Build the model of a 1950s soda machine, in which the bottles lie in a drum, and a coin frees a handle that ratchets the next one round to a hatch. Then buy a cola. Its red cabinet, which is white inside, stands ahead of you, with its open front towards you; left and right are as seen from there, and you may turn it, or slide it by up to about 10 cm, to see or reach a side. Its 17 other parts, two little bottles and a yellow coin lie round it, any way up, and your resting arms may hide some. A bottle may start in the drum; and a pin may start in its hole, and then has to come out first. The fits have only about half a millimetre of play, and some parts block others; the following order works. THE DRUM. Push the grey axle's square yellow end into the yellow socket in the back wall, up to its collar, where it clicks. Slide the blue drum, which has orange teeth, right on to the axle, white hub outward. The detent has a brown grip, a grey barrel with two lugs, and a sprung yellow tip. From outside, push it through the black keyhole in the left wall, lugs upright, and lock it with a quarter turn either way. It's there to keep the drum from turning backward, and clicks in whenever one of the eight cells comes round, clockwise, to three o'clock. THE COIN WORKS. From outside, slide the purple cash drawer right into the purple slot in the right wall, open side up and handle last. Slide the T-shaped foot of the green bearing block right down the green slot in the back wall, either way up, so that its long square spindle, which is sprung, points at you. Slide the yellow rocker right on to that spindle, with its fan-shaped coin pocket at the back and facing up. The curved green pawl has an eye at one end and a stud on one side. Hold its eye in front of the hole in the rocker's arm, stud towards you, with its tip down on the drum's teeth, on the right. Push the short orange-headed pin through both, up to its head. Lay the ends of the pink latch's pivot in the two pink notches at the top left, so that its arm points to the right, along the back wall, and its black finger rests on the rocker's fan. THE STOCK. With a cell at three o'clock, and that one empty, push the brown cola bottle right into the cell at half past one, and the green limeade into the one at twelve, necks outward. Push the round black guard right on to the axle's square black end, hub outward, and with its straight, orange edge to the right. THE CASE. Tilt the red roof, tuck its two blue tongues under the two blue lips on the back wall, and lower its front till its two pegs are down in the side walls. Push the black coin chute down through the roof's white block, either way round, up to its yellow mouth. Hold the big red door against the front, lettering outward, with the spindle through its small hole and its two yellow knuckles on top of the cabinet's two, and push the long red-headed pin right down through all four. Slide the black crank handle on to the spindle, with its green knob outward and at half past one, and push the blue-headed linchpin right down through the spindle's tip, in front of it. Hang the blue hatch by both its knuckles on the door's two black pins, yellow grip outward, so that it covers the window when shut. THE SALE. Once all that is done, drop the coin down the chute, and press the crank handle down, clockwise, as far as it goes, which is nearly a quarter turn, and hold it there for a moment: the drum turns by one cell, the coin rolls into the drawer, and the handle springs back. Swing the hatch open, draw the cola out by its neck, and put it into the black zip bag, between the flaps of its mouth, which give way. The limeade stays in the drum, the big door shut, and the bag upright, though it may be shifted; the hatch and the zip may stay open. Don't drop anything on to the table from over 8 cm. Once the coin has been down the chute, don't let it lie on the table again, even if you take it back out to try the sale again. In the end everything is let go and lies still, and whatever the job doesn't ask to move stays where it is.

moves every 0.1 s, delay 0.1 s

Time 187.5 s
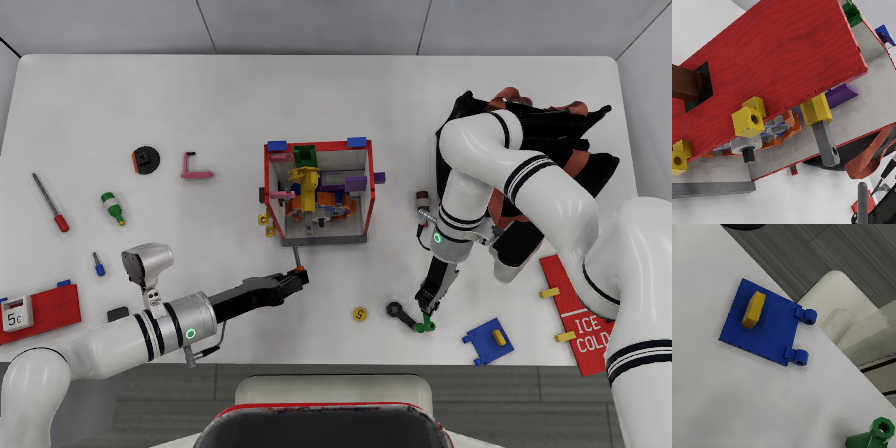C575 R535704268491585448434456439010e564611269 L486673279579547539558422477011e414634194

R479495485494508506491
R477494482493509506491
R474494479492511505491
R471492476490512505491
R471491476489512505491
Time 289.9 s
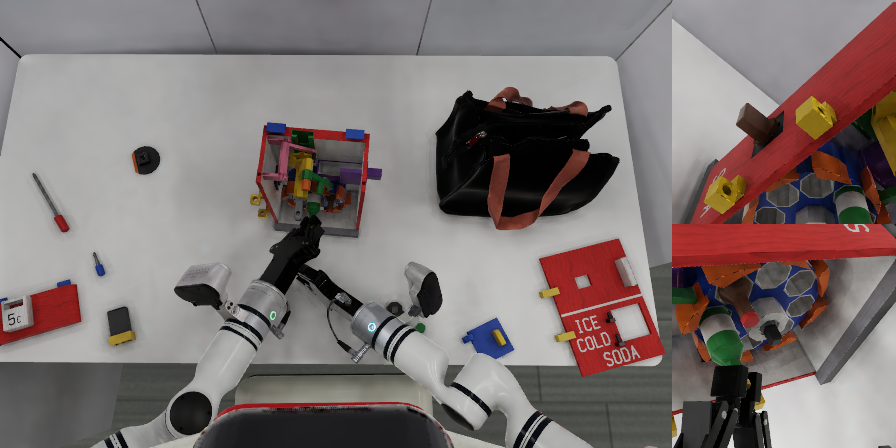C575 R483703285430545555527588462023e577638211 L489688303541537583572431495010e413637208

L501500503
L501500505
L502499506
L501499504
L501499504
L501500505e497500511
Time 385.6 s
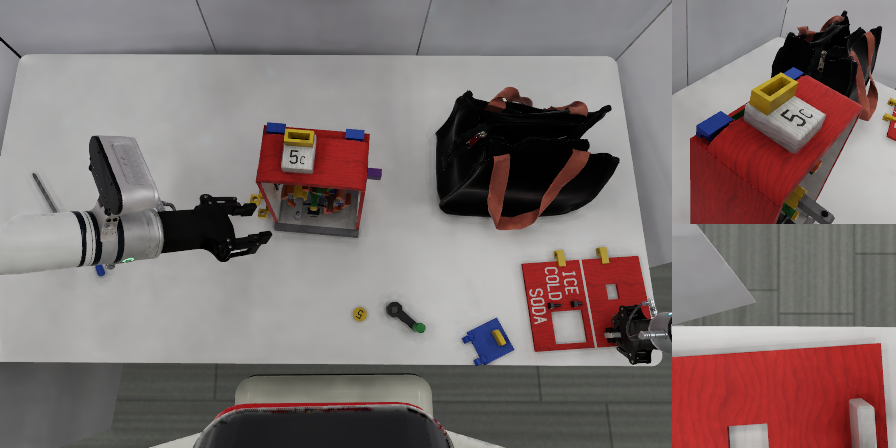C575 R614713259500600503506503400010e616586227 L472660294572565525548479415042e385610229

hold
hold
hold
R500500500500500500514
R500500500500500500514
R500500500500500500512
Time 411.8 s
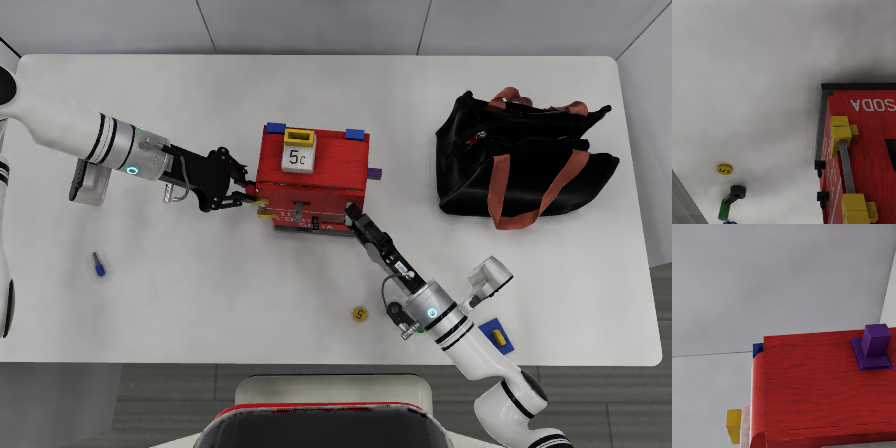C575 R503675301436500577500600500050e568639199 L468671308571570492512500599013e412612262

L500502500
L500502500
L500502500
L500502500
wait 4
R500500500500500500514 L500502500500500501514
R500500500500500500511 L500502500500500501514
R500500500500500500510 L500502500500500500511
hold
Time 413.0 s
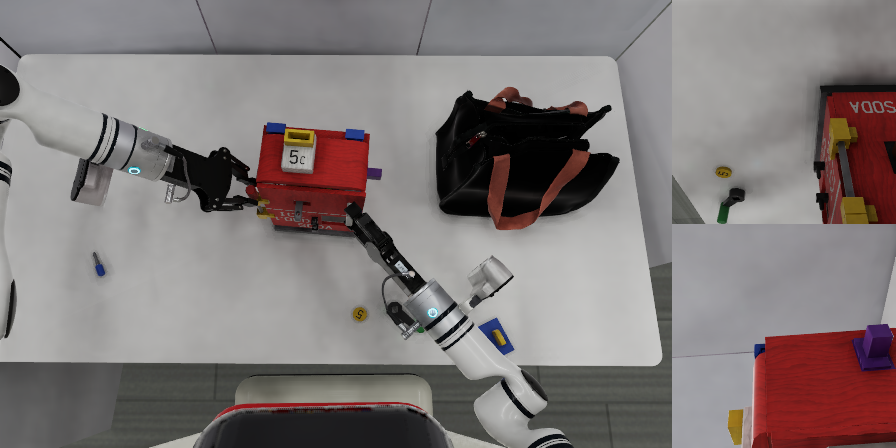C575 R503674301436500577500600500058e568639199 L468671308570571492512499599025e412612262

hold
hold
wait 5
R504500495 L495495501
R508500490 L491491501
R511501487 L482487500502500498500
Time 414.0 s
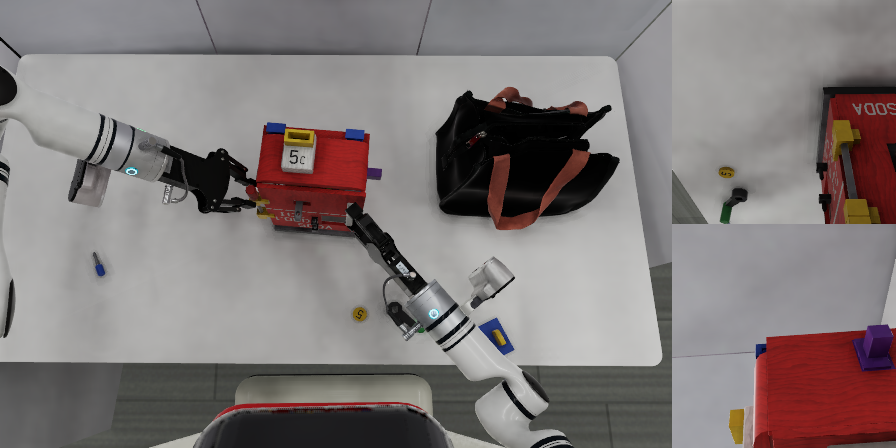C575 R504674300436500577500600500059e569638198 L467671308570571492512500599025e412612262

R511501487500500499500 L476486497503500496500
R516505481504498492500 L478495494502499497500
R521509475507497485500 L486502493502499497500
R523512475507497483494 L494503495
R521510477507497484494 L498501498
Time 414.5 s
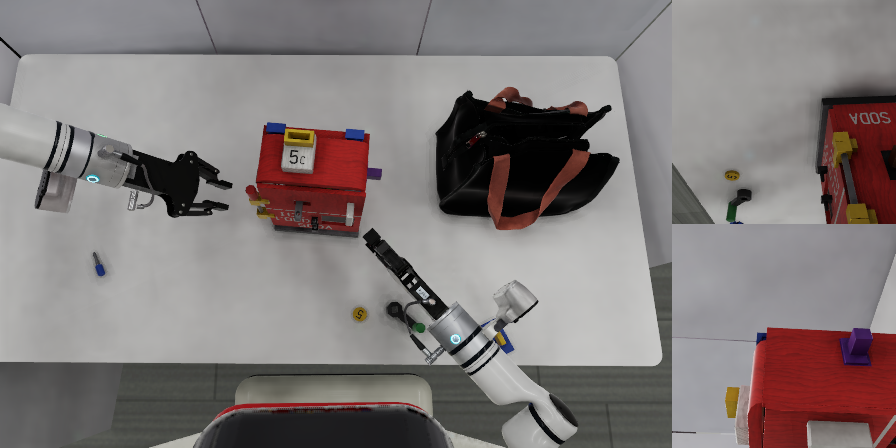C575 R512677291434504575514599507058e573635192 L458668306573568494512496599025e406612259

R520510479508497484491 L501498501
R519511479508497483494 L501498501
R519511478508496483493 L501498501
R519511478508496484495 L502498501
R520511478508495484493 L501499500
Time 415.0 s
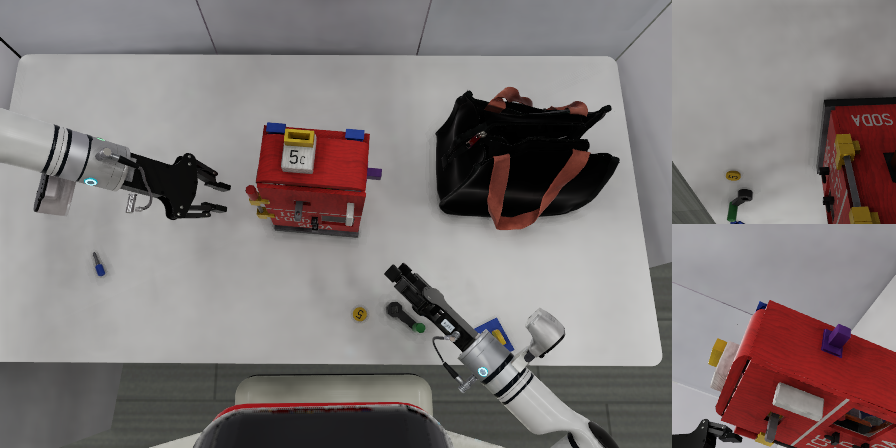C575 R521682281432513573542588523047e577630186 L458668306574568495511496599025e406612258

R519512478508495484495
R520511478508495484493e501494491
R519511478508495484495
R519511478508494484493
R519511478508494485495
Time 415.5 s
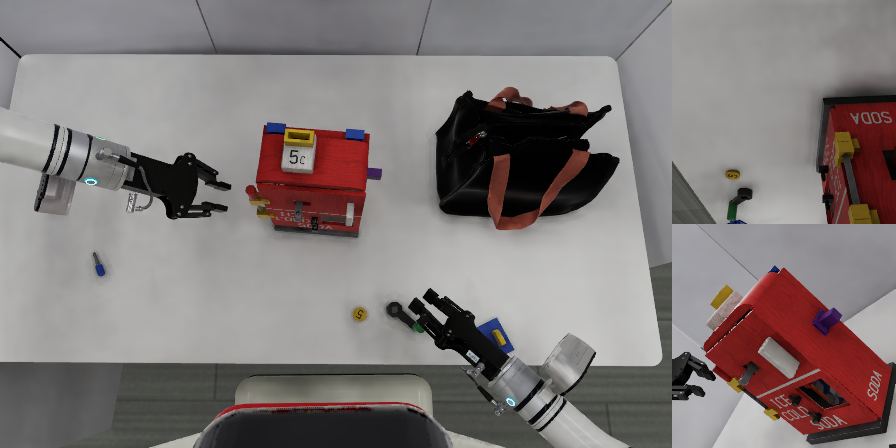C575 R531687271431521569562567541038e579627182 L458668306574567495512495599025e406612258

R520512478508494485494
R519512478508493485500
R519511478508493485500
R519511478508493485500
R519511478508492486500
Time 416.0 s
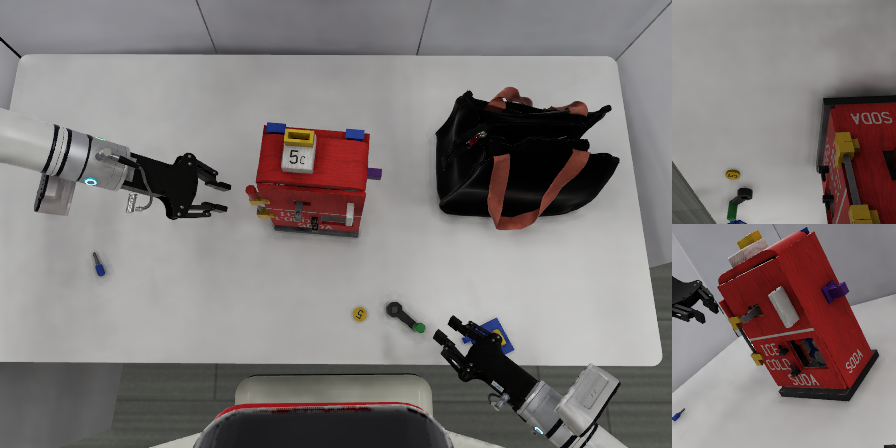C575 R540693260430530565571540558031e582624181 L458668306574567495512495599025e406612258

R519510478508492486500
R517509481507493487500e501499500
R515508483506494489500e500500500
R511507486505495492500
R506504492503497496500
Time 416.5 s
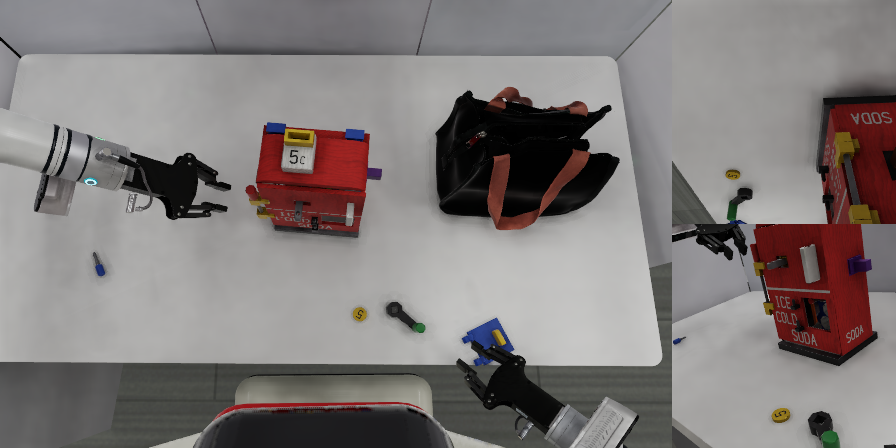C575 R549698251430538560569514571031e584623180 L458668306574567495511495599025e406612258

R506502494502497496500
R506502493503497496500
R506503493503497496500
R505503495502498497500
R505502496502498497500
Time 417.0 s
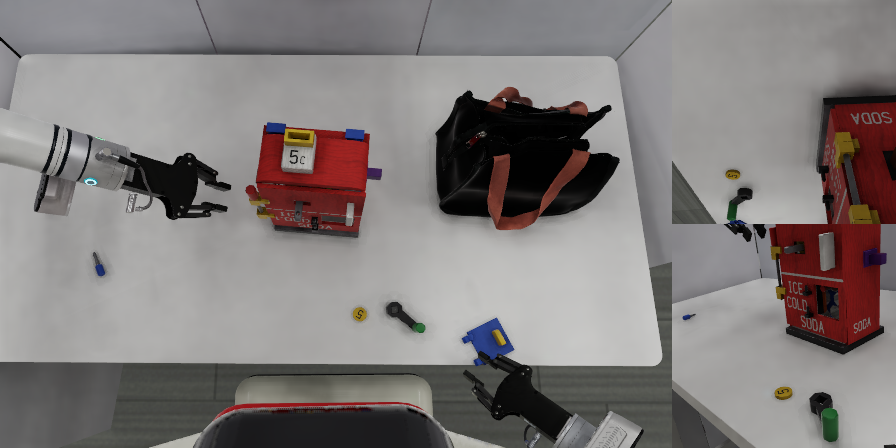C575 R552699248429540559566506575031e585623181 L458668306574567495511495599025e406612258

R504502495501498497500
R504502495501498497500
R504502495502498497500
R503501497
R502500499
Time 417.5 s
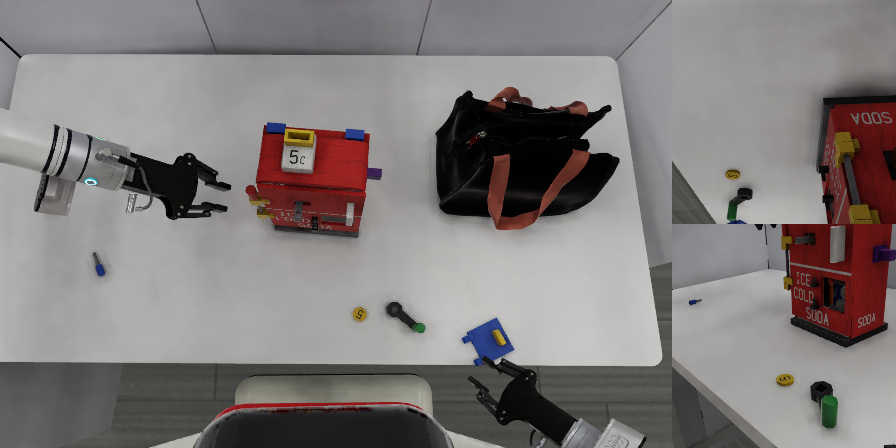C575 R553700245430541558564500577031e585623181 L458668306574567495511495599025e406612258

hold
hold
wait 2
R489505509
R478510518
R476510519
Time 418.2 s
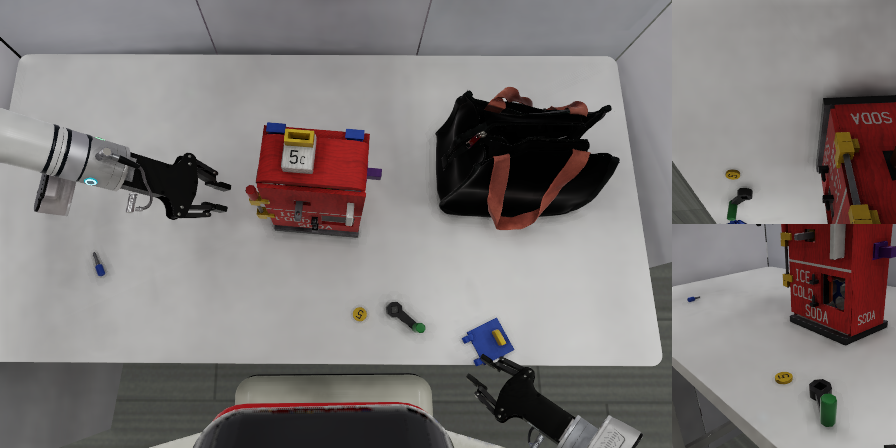C575 R551702247430542558563500577031e585624182 L458668306574567495511495599025e406612258

R476510519
R475511521
R477508518
R481507515
R483508513
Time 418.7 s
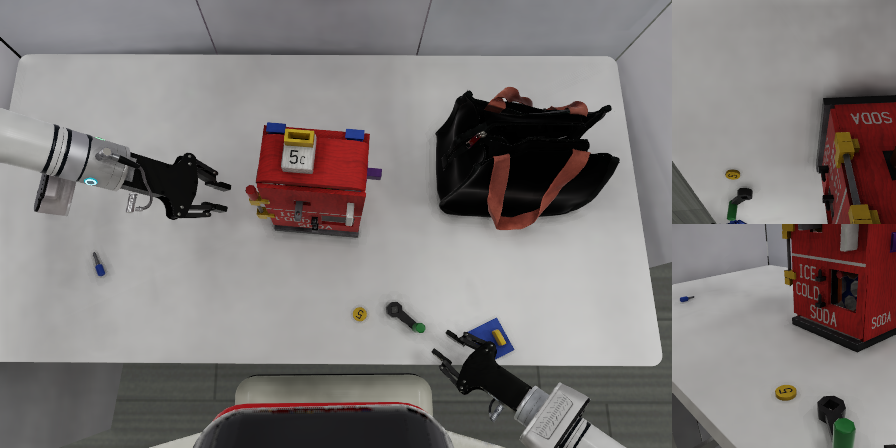C575 R540707256430542558563500577031e580628185 L458668306574567495511495599025e406612258

R487505510e490509506
R489504508e491507505
R490504508
R490504508
R493504506
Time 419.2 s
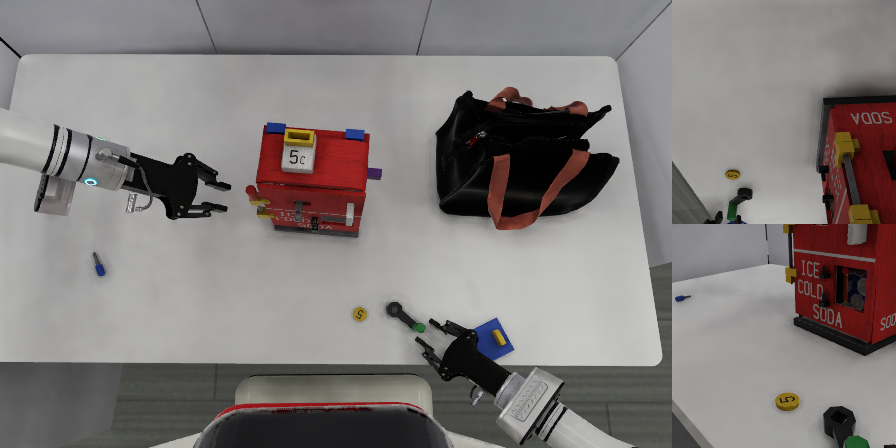C575 R535709261430541558563500577031e576632187 L458668306574567495511495599025e406612258

R494504504
R494503504
R494503504
R494503504
R496502503
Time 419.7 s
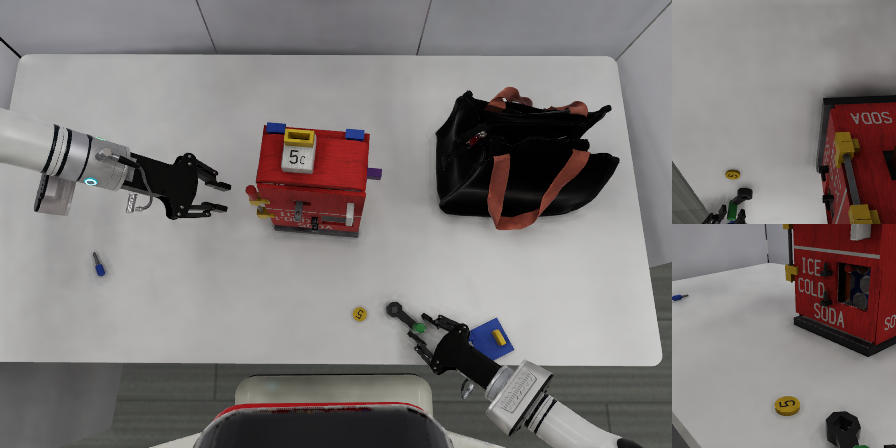C575 R532711263430541558563500577031e575633189 L458668306574567495511495599025e406612258

R497501501500500501469
R499501500500500500469
R499500500500500500481
R499500500500500500486
R500500500500500500486
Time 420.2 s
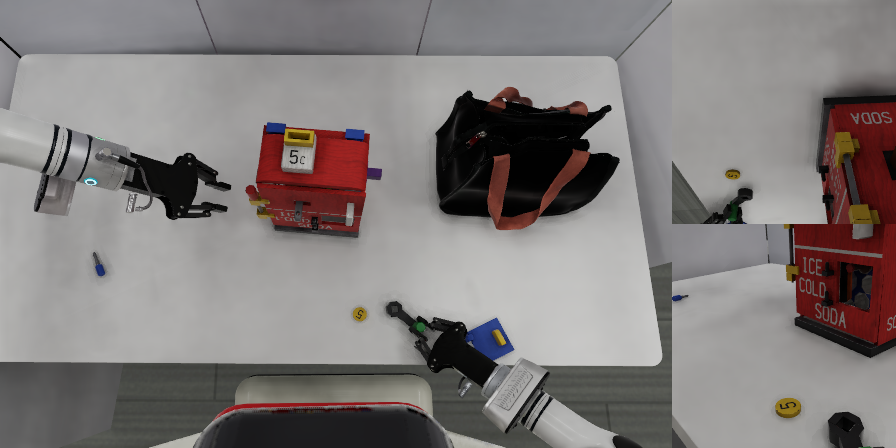C575 R531711264429541558563500578015e575633189 L458668306574567495511495599025e406613257

R500500500500500500486
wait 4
R500495500 L504492502503496494500
R500489500 L509485503507492489500
R495481504506497494490 L510483502508490486500
R489476507511493488490 L510483501507491486500
R486478508512492487490 L510483502507491486500
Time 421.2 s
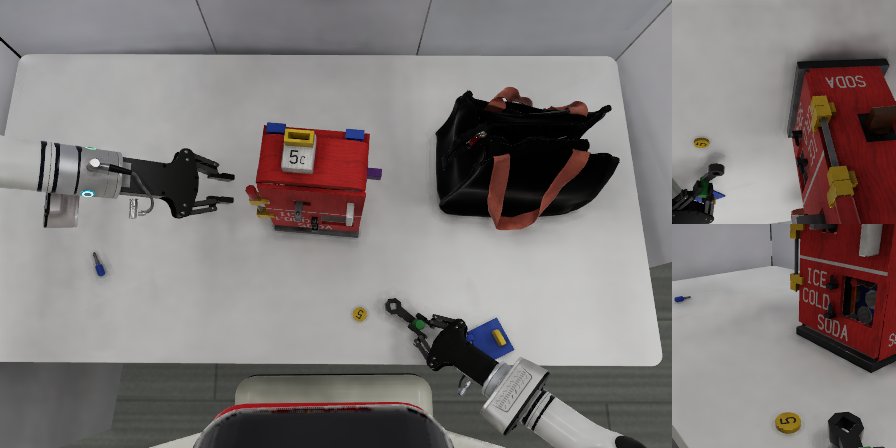C575 R529706265430542558561492579015e575631185 L462661307583555509500485599025e404620249

R488485508511493487490 L511482502507490486500
R488488508512493487490 L510482502507490486500
R487487509512492487490 L510482502508491485500
R487486509511492487490 L511482502508491485500
R487486510512492487490 L511482502507490486500
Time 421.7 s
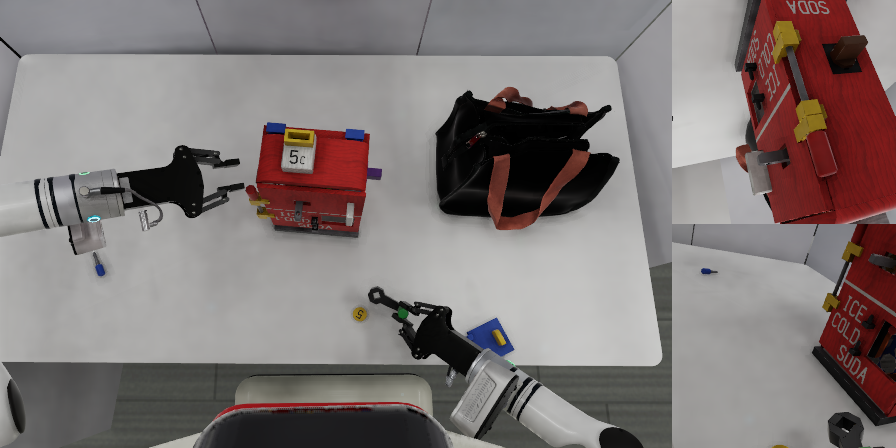C575 R522698270432546557544463582015e573628179 L467652309590531529479473594025e408631235

R487487509512492487490 L511481503507490486500
R486487509512492487490 L511481503507490486500
R486486510512492487490 L507489501504494491500
R487486510511491487490 L502497500501498496500
R487486510511491487490 Le492498497
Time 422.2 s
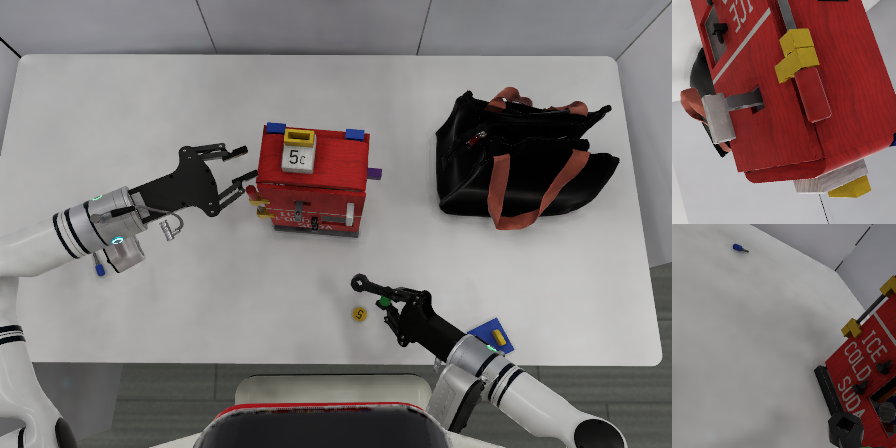C575 R515691274435549557521439576015e572628178 L471644310589509544461469587025e418638225

R487486510512491487490 Le490497496
R486486509512491487490
R485485510512490487490e503504507
R485484510511490487490e502506509
R486485510512490487490
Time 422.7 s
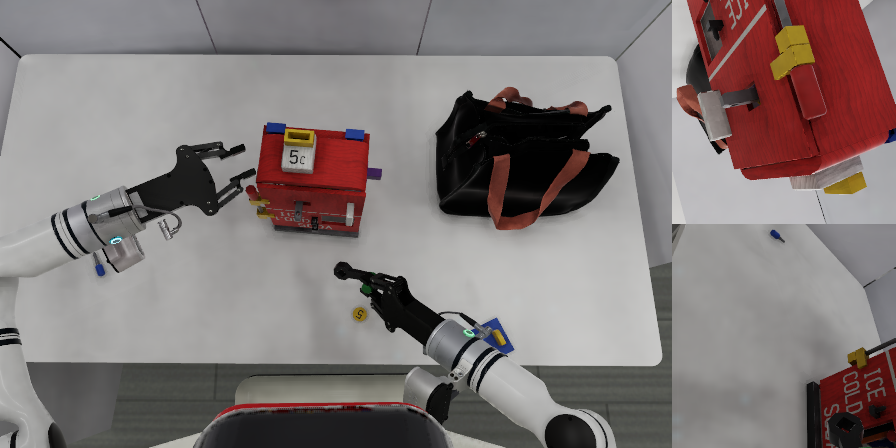C575 R509685278437553557496424565015e573629180 L471643310589508544460469586025e416638224

R485485510512490487490
R485486510511490487490 Le490497497
R484484510511490488490e498510516 Le489496496
R484485509510490488490e503510520 L498499500
R485485509511489487490
